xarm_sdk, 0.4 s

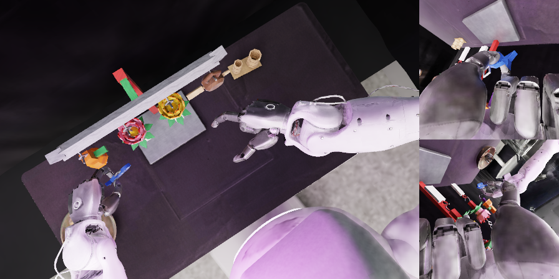R 393 -54 291, -1 74 -67, -99 8 11, 88, tips -66 -43 197, -64 -149 197, -27 -77 97, -7 -80 91, 11 -88 81. L 500 262 200, 14 -45 -88, 97 22 4, 7, tips -43 87 188, -44 102 189, -27 77 97, -6 80 92, 12 87 83. Camera 379 24 1045, 6 -5 -100, -58 -81 0
right.set_servo_cartesian([392.8, -54.0, 291.3, 170.5, 47.3, -101.7])
right.set_gripper_position(795)
right.move_thumb(-66.4, -43.3, 196.8)
right.move_index(-64.1, -148.9, 197.1)
right.move_middle(-27.0, -77.2, 96.7)
right.move_ring(-6.7, -79.9, 90.8)
right.move_little(11.1, -87.8, 80.9)
left.set_servo_cartesian([499.7, 262.3, 199.6, 177.2, 27.9, 101.7])
left.set_gripper_position(63)
left.move_thumb(-43.1, 87.0, 188.0)
left.move_index(-43.7, 102.1, 189.0)
left.move_middle(-27.2, 77.1, 97.1)
left.move_ring(-6.4, 80.3, 92.3)
left.move_little(12.0, 87.4, 83.2)

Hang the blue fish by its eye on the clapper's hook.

right.set_servo_cartesian([393.0, -54.0, 291.4, 170.4, 47.4, -101.9])
right.set_gripper_position(810)
right.move_thumb(-66.2, -43.8, 196.9)
right.move_middle(-27.1, -77.3, 96.5)
right.move_ring(-6.6, -79.8, 90.9)
left.set_servo_cartesian([518.0, 274.2, 214.9, 177.5, 26.8, 103.4])
left.set_gripper_position(0)
left.move_ring(-6.5, 80.3, 92.2)
